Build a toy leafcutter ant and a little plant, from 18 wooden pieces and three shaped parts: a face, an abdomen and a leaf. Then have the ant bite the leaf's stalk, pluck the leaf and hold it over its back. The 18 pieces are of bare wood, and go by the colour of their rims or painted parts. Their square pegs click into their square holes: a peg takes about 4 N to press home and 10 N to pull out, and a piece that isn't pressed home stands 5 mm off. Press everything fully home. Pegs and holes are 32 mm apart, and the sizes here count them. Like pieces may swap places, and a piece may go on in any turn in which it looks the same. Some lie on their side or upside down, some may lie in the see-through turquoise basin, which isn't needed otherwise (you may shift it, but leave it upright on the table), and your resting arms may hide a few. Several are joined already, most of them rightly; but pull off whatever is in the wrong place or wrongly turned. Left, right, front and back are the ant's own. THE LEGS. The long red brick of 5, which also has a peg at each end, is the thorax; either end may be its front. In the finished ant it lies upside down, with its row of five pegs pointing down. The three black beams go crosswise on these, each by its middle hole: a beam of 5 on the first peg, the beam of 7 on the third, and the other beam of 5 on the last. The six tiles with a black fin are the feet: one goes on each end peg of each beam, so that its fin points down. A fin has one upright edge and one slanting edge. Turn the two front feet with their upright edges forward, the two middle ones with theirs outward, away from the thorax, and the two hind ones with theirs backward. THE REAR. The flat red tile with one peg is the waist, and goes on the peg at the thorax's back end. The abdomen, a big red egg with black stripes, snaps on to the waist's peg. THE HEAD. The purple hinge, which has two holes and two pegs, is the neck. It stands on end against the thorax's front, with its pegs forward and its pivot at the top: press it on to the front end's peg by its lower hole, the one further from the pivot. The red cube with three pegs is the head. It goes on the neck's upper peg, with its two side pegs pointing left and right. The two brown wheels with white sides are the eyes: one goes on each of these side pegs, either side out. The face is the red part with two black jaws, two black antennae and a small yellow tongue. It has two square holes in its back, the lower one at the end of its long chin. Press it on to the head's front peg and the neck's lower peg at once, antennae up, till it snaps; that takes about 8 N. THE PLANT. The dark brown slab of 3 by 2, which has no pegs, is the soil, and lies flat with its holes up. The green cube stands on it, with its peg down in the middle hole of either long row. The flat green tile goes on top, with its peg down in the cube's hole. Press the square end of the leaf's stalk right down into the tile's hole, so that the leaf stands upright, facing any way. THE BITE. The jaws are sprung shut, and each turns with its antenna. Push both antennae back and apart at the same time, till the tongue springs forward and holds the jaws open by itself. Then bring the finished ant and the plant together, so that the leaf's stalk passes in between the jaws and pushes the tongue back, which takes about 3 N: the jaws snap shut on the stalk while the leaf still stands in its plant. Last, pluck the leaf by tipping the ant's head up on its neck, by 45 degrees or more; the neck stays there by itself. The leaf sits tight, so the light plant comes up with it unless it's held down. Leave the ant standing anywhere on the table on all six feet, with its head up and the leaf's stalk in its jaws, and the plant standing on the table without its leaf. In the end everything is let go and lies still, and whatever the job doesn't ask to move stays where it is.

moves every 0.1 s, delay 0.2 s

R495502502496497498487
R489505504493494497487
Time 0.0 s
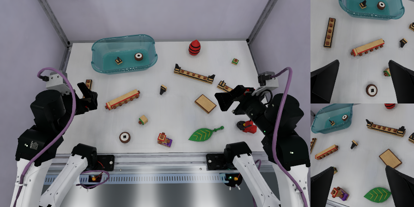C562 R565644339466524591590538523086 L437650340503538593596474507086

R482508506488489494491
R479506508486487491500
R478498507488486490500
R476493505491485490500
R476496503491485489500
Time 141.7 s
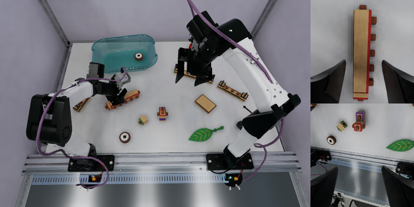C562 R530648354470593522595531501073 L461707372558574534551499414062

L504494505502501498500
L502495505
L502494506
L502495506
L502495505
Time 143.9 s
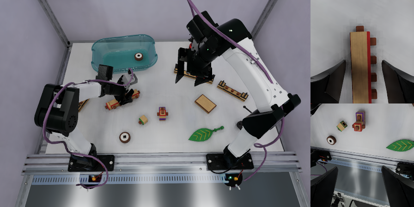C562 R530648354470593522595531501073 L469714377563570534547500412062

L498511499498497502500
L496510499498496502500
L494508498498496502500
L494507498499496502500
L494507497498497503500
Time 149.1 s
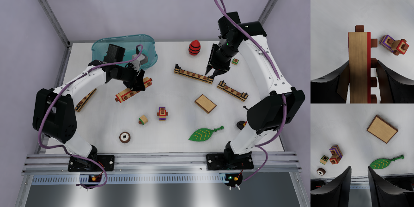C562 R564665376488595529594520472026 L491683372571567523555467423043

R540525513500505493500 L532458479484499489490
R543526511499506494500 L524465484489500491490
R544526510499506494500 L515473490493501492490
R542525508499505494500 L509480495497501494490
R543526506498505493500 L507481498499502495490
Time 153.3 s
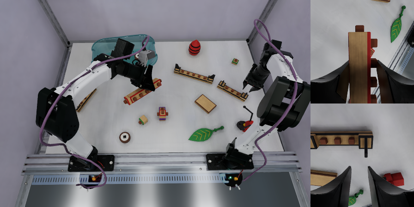C562 R614696377512596524582504443026 L499676366575565514555450433043

R503508497 L505484502503502496490
R504508496 L505486501503502496490
R504508497 L505486501503502496490
R504508497 L505486501502502496490
R503508497 L505486501502502496490
R503508497 L505486501502502496490
R504508497 L505486501503502496490
R508511494 L505486501503502496490
R512515491 L504487501502502497490
R512523491497500498500 L504488501503501497490
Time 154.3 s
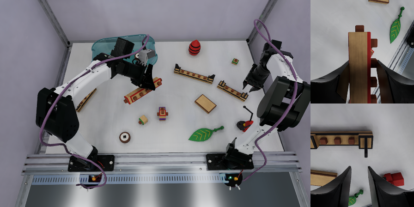C562 R615696377512596524582504443026 L499675366576564514555450433043

R509527494497500498500 L504488502503501497490
R505527498497500498500 L503490501502501497490
R505523501 L503490501502501497490
R504520501 L503490501502501497490
R504518500 L503489501502501497490
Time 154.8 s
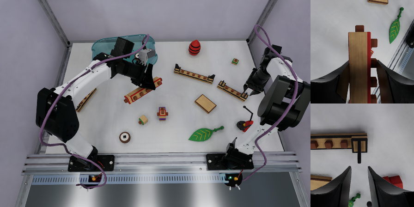C562 R617702375512597521582502442026 L499675366576564514554450433043

R503517500 L503490501502501497490
R503518499 L503490501502501498490
R503517499 L503490501503501498490
R502516498497500499500 L503490501503501498490
R502515498497500499500 L502491502502501498490
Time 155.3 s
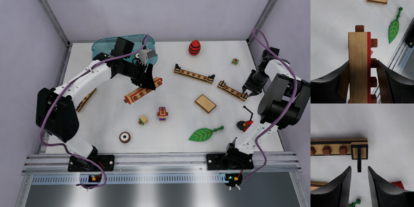C562 R617706376513597522582502442026 L500675366576563513554449433043

R502513498497500499500 L502491502502501498490
R502511497 L502491502502501498490
R502510497 L503492501502501498490
R502509497 L502493501
R502509496 L502493501
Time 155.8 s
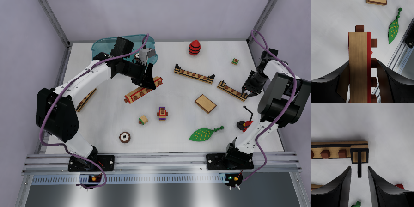C562 R617707376513597522582502442026 L500674366577563513553449432043

R501509496 L501494501
R501508496 L502494501
R501508496 L502494501
R501508496 L502494501
R501508496 L501494501
R501508496 L501494501
R501508496 L501494501
R501506497 L501495501
R501503499 L501495501
L501496500
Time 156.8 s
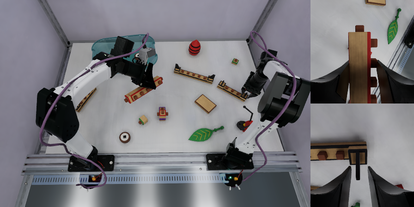C562 R618710375513597519581500442026 L500673366577562513553449432043

L501496500
L501496500
L500496500
L501496500
L501496500
L501496500
L500496501
L500496500
L500496500
L501496500
R500500500500500499473 L501496500
R500500500500500500473 L501496500
R500500500500500500484 L500496501
R500500500500500500495 L500496501
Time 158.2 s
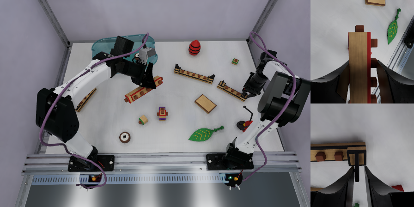C562 R618710375514597519582500442005 L500673366577562513553449432043

R499500500500500500495 L500496501
R499500500500500500495 L501497500
R501476501502500499495 L501497500
R501452503504500498495 L500497500
R495439505505494498495 L500497500
R489428509506489498495 L500497500
R480438510507482498495 L500497500
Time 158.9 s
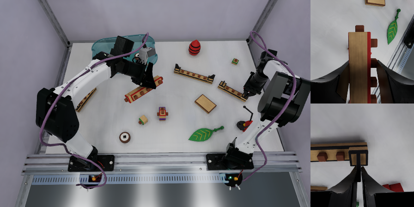C562 R618706375514597518582499443005 L500673366577562513553449432043

R472453509506477499495 L500497500
R467468508505473500495 L500497500
R467473508505472500495 L500497500
R468470512508472500495 L500498500
R469466515510472499495 L500498500
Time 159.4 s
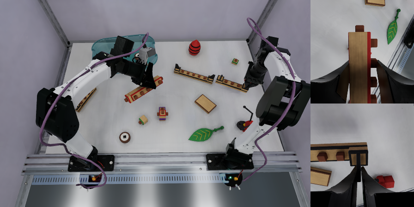C562 R611694379512596525594498465005 L500673366577562513553449432043

R468463516511472499495 L500498500
R468462516512472499495 L500498500
R467462515512472500495 L500498500
R467462513512471500495 L500498500
R466461513512471500495 L500498501
